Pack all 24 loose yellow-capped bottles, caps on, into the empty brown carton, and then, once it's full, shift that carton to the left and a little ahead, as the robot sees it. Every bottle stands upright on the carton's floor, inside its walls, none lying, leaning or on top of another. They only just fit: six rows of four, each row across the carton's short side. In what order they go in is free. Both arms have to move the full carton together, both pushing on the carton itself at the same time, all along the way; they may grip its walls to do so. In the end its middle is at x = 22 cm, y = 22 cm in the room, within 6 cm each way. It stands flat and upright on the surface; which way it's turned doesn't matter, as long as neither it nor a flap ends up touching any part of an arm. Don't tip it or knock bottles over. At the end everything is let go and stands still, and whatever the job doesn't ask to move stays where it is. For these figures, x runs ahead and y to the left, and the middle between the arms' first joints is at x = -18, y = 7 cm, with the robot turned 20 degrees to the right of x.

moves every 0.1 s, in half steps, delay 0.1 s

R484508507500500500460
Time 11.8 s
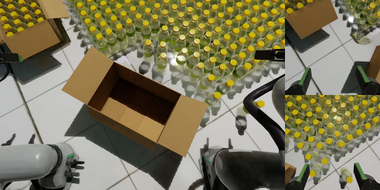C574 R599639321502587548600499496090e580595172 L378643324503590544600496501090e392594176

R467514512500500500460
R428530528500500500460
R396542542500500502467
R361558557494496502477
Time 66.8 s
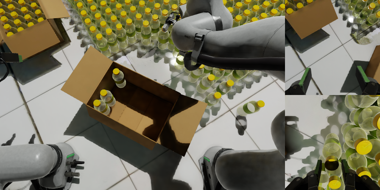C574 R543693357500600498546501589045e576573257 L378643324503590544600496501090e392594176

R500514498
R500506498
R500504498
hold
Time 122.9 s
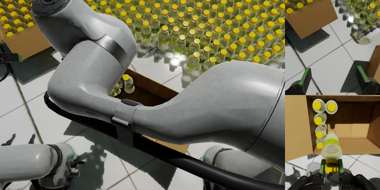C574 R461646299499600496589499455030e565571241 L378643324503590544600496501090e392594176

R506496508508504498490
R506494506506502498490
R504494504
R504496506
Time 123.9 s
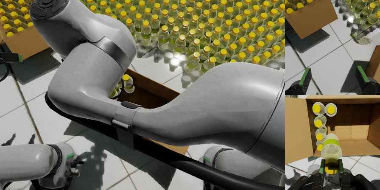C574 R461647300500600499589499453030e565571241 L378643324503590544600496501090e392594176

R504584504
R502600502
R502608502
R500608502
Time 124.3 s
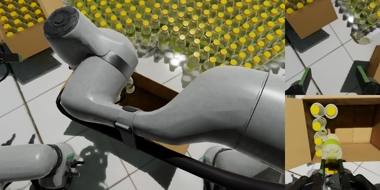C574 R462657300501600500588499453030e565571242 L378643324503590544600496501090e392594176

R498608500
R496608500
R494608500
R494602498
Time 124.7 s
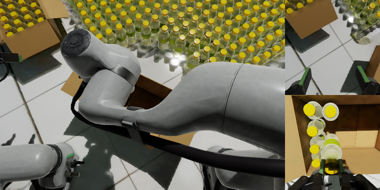C574 R463673300501600501588499453030e565572248 L378643324503590544600496501090e392594176

R494598498
R494582498
R494568498
R492550498
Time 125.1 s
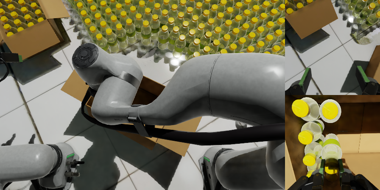C574 R463687300501600500588499453030e564574256 L378643324503590544600496501090e392594176

R494540498
R494530498
R494526498
R494518498
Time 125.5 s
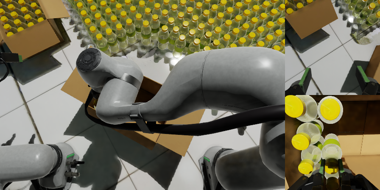C574 R463693300501600499588499453030e563576261 L378643324503590544600496501090e392594176

R494512498
R496508500
R496506500
R496506500
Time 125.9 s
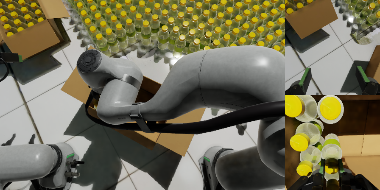C574 R462694300501600500588499453030e563577262 L378643324503590544600496501090e392594176

R496506500
R496506500
R498506500
R498506500
R498504500500500502515
R498504500500500502515
R498486500500500502515
R500468498500500500509
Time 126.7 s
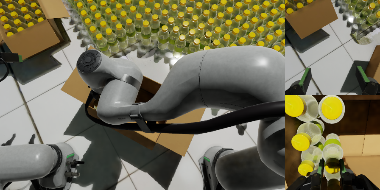C574 R461694301500600500588500453044e563576261 L378643324503590544600496501090e392594176

R508428498
R514390499
R567390522
R616404544498496494500
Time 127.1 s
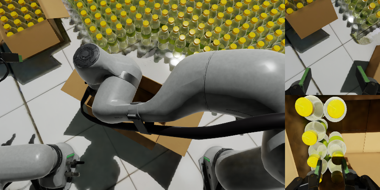C574 R460683302497600500587502452045e564574254 L378643324503590544600496501090e392594176

R661442563500496494500
R684476572500496492500
R696496571500496492500
R697506567498496494500
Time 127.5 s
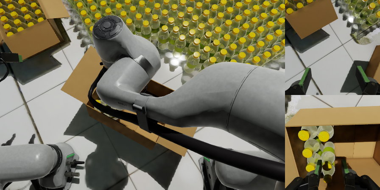C574 R481675316498600501588502452045e567570240 L378643324503590544600496501090e392594176

R691506564496496496500
R685506562
R679506562
R675508559496496498500
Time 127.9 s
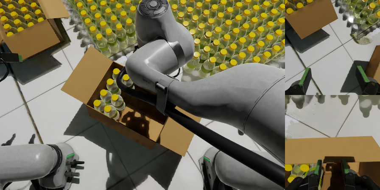C574 R509674330500600502587501451045e569569233 L378643324503590544600496501090e392594176

R671514559494496500500
R667518559494496500500
R655524556496494500500
R645532556496494500500
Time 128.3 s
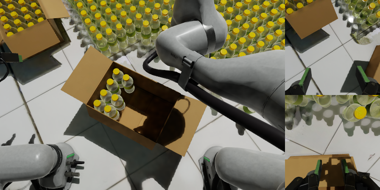C574 R534675341500600501587501450045e572569234 L378643324503590544600496501090e392594176

R622542549496494500500
R604550544496494500500
R578558532496492500500
R559562525496492500500
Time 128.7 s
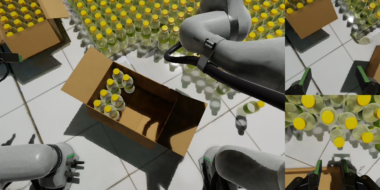C574 R550678349500600502587501450045e574569239 L378643324503590544600496501090e392594176

R535556512494492500500
R522550503494494500500
R512536497496494500500
R508524494496494500500
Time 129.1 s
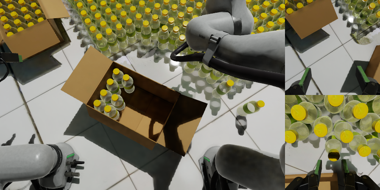C574 R555685352500600501587500451045e576570245 L378643324503590544600496501090e392594176

R508516492
R511512491
R508512492
R508512492
R508512492
R509512490
R508512492
R508512492
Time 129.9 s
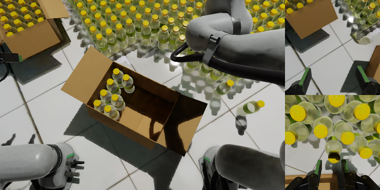C574 R555686352500600501587500451045e577570246 L378643324503590544600496501090e392594176

R508510492
R508510492
R508510492
R508510492
R508510492
R506508492
R502506494
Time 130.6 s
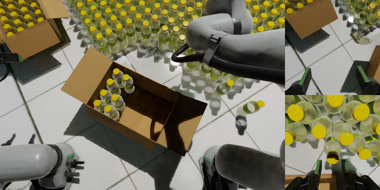C574 R556687352500600500588500453045e577570246 L378643324503590544600496501090e392594176

R498502496
R496500498
R496500498
hold
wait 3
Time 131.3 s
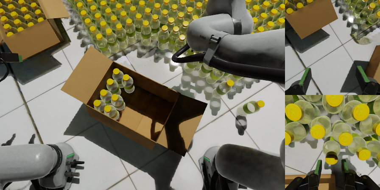C574 R556687352500600500588499453045e577570246 L378643324503590544600496501090e392594176

hold
hold
hold
R500512498
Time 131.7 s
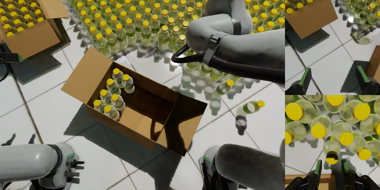C574 R556687351500600500588499453045e577570246 L378643324503590544600496501090e392594176

R500524498
R500536498
R500546502
R500542504
R498536504
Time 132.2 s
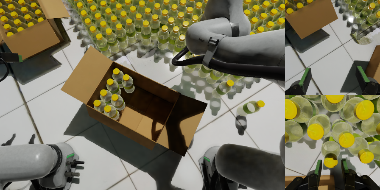C574 R556692350501600499589499454045e577570248 L378643324503590544600496501090e392594176

R498522506
R498510506
R498502506
R498500504504504500500
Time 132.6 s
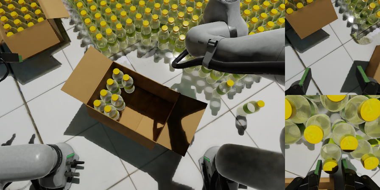C574 R556695350500600498589499455045e578571251 L378643324503590544600496501090e392594176

R498500504504504500500
R498500504
hold
hold
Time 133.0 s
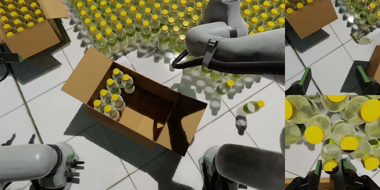C574 R556695351500600499589499455045e578571251 L378643324503590544600496501090e392594176

R498498502502504500460
R498498502502504500460
R498498502502504500460
R500498502502504500467
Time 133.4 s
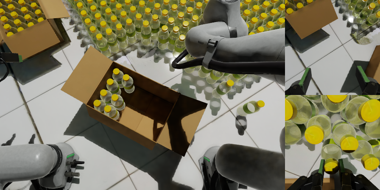C574 R556695351500600499589500455031e578571251 L378643324503590544600496501090e392594176

R500482502502504500470
R500466502502504500470
R498428500502504500470
R498392500
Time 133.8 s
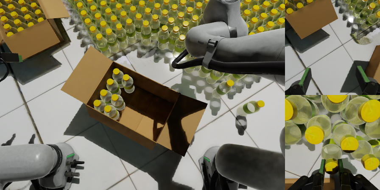C574 R556694351500600499589500455030e578570249 L378643324503590544600496501090e392594176

R488344495
R480312491
R459298480
R441296471
